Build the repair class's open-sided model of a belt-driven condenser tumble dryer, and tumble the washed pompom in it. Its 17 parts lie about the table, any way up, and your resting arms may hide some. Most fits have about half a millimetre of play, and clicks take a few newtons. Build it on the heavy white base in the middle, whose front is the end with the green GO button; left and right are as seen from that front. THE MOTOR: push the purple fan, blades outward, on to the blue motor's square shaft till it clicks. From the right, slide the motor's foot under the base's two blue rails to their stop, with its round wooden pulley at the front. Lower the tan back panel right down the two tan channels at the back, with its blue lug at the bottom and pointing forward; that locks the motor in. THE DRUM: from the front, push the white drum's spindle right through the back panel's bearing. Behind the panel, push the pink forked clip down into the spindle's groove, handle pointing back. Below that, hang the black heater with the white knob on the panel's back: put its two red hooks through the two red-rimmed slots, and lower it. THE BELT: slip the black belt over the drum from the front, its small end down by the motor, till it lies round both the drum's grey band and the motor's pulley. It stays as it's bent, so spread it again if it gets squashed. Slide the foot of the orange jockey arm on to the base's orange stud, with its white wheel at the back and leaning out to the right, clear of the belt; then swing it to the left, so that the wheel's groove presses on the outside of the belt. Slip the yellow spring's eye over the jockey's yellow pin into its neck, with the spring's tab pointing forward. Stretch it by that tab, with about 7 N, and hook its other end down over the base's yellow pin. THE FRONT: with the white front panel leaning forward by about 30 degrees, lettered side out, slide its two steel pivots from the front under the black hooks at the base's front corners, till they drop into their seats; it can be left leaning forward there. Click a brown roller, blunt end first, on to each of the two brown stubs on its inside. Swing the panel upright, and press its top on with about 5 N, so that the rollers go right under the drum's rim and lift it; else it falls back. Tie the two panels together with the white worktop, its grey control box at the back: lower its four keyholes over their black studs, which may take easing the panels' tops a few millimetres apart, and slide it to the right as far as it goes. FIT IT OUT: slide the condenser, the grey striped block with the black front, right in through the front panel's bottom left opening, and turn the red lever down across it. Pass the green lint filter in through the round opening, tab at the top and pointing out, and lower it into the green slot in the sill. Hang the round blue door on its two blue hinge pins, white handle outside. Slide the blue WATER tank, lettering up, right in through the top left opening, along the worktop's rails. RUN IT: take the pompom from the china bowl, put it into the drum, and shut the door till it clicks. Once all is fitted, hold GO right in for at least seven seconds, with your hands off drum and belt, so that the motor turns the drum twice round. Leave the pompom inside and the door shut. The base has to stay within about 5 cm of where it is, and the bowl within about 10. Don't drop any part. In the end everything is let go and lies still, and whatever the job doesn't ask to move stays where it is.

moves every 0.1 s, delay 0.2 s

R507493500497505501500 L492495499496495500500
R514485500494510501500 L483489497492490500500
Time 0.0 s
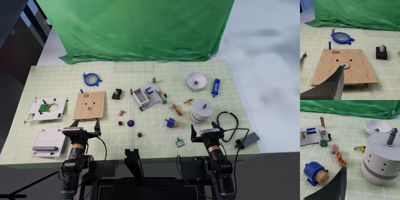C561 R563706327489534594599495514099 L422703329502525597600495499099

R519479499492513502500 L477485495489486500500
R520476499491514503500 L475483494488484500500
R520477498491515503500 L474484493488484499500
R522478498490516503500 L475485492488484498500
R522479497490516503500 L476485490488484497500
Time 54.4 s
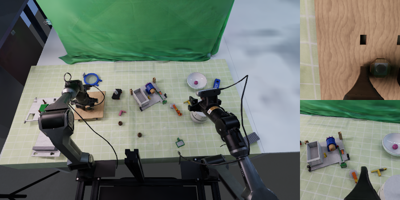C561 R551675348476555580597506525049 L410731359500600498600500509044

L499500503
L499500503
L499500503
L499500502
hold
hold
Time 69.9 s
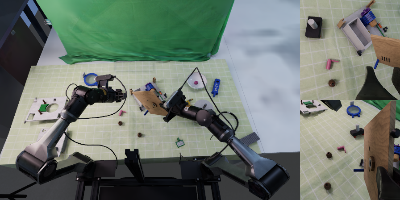C561 R511679340433554550556493582006 L463681350539581544592468478027

R502490495510485485496 L496498496514518513500
R501491497509485485496 L496498496514517513500
R501493499509485484496 L496498496514517513500
R500495501508485484496 L496498496514517514500
R500496503508485484496 L497498497514517514500
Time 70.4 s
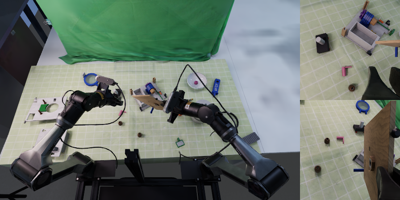C561 R512675339435561546534469589006 L460680348536579550588490453022

R498495504508484484496 L497498497514517514500
R497495506508484484496 L497498497514517514500
R495494508508484484496 L497498497514517514500
R493494509507484484496 L497498497514517514500
R487494511507484485496 L497498497514517514500
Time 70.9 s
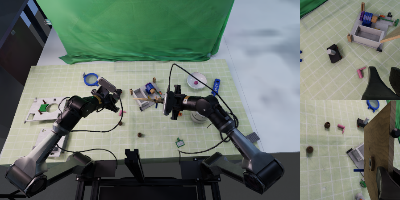C561 R512673342440568542506451587006 L457678346533576557575516435022

R482495512507483485496 L498498497514517514500
R473496515506483487496 L498498497514516514500
R466497517505483489496 L499498497513515513500
R470498513503487492496 L500498498510511510500
R468501509501489495496 L500499499509510510500
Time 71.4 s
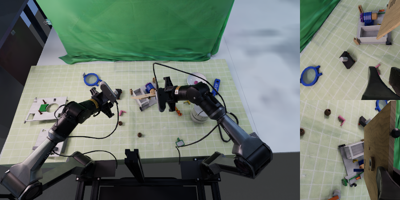C561 R504670349445574538477443579006 L455676345531571563554542427022

R464502507500491498496 L500499499509510510500
R463502506500492499496 L501499499509511509500
R472502504499494499496 L502500499507508506500
R476501502499496501496 L503501500504505503500
R478500500498497502496 L504502500502503501500
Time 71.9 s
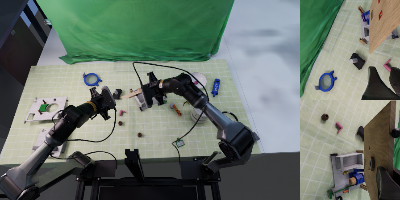C561 R490671353444576533465442574006 L453675344530568567539556427022

R479501499498497502496 L504502501
R481500500498498502496 L504502501
R483499500498498502496 L504502501
R486498500498499502496 L503502500
R487498499498499503496 L503502500
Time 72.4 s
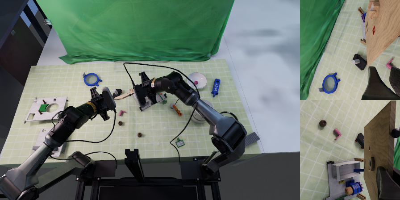C561 R483672354443576531462442572006 L453675344531567568537557427022

R488499498497499503496 L502501500
R487499499497499503496
R488498499497499503496
R490497498498500502496
R493497498
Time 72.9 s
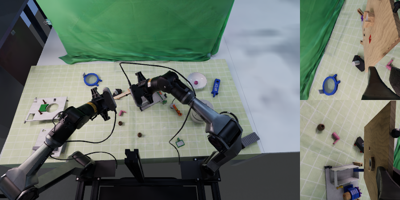C561 R480673354442576529462442572006 L454675344531566568536558427022

R495497498
R497497499
R498497499
R498497499
R498498499
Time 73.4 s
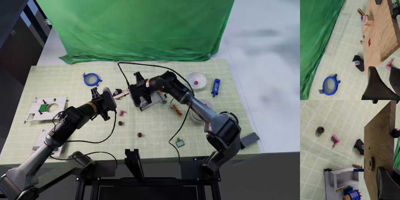C561 R478673354441575529462442572006 L454675344531566568536558427022

R498500499
hold
R500501498
hold
hold
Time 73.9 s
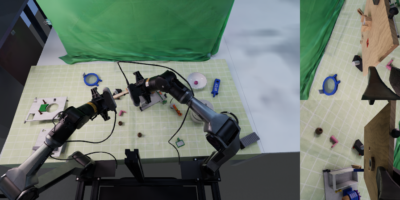C561 R478672354441575529463442573006 L454675344531566568536558427022

hold
hold
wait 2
L503506506
L505511511
L504510510
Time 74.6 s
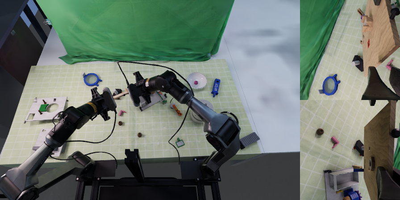C561 R478673354440575529463443573006 L454675344532566568536558427022

L504513510
L504512510499499500500
L504512510
L503511508
L501509508
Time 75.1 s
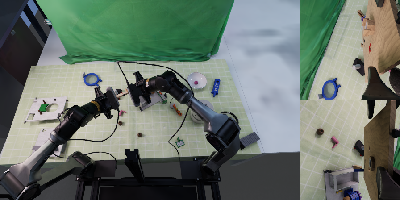C561 R478673354440575529463443573006 L457679348532566568536558427022

L501509508
L500507506
L500507505
L500507506
L500507505
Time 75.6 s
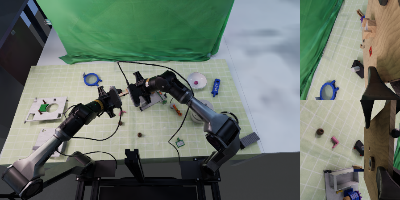C561 R478673354440575529463443573006 L458682350532566568536558427022

L499505504
L498504502
L498503502
L498503502
L498503501
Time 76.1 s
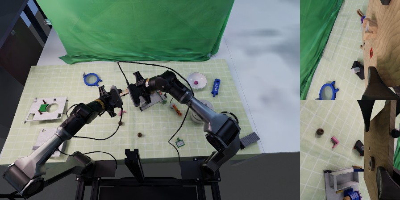C561 R478673354440575529463443573006 L459683351532566568536558426022

L498503501
L499502501
hold
hold
hold
hold
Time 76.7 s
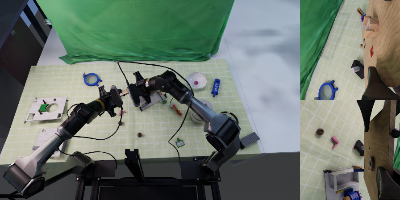C561 R478673354440575529463443573006 L458683352532567567537557426022

L500500500500500499478
L500500500500500499478
L500500499500500500493
hold
hold
hold
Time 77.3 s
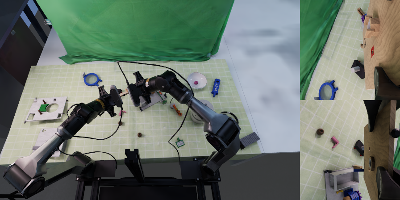C561 R478673354441575529463443573006 L458683352532567568537557427006

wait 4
R500500500500500500514
R500500500500500500511
R500500500500500500507
L501495502
L502494502
L501494502
R506494497 L501494502
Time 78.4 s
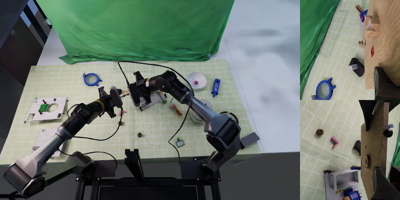C561 R478672353440575529463442573015 L458685351530568567537556426006

R512487494 L502495502
R517481491 L502495502
R519478490 L501497501
R515485494 L501498501
R509493497
R504500499
R503502500
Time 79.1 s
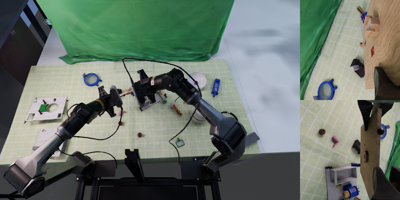C561 R483664350439574529463442572015 L458684351531567567537557426006

R503501500
R503501500
R502501500
hold
hold
hold
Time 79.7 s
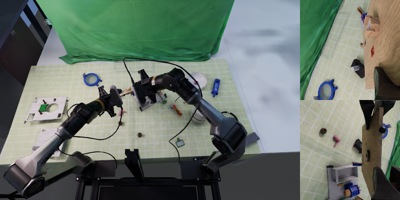C561 R483665350440575528463443573015 L458684352531567567537557426006

R502497499 L502499505498499499495
R504495497 L504497511495497498495
R512492497498504502500 L509495522490496495495
R519490498496508503500 L512496530485494493495
R517493499496508503500 L510499523486495494495
R520498501495512503500 L512502523485496493495
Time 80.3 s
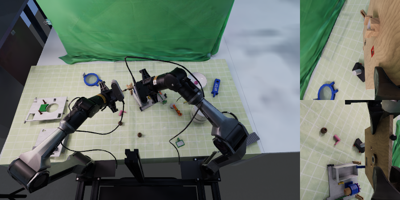C561 R487662350440574530466442574015 L461681359532570564542550425006

R523502503493515504500 L514503526484497492495
R520503504494514504500 L512503523486498492495
R522503507495516505500 L514504524486499491495
R523503508495517506500 L515505527485500489495
R520503508496516505500 L514505524487500490495
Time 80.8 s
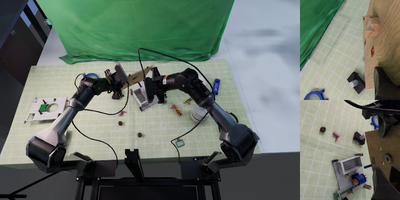C561 R495660350441573534482447583015 L466680371537576554551532420006

R521503507496516506500 L514507526487502489495
R523504507496517506500 L514507528487503487495
R521504507496515506500 L512507524489503488495
R523504507496517507500 L510511521491504487495
R527505506495520508500 L509515519493505486495
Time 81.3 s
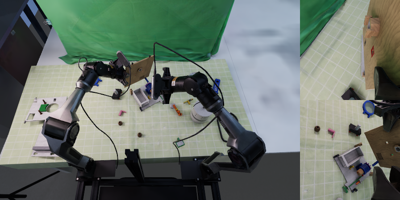C561 R504660352444571542505452587015 L471682386549576543555512417006

R530507505495522510500 L506519511496505488495
R532507505495523510500 L504522501498504491495
R532508505495523511500 L502523495500503494495
R532508505495523511500 L501525494501502494495
R531509503496523511500 L500516494500501496495
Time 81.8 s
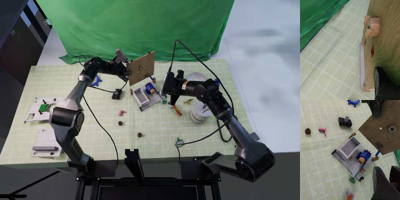C561 R516662352448568552536461585015 L473690392560571538552502415006

R531510502496522511500 L500507495500501497495
R531511501497522512500 L501500495
R531512501497522512500 L502499494498501498495
R531512500498522513500 L502499494498501498495
R531513499498522513500 L502499494498501498495
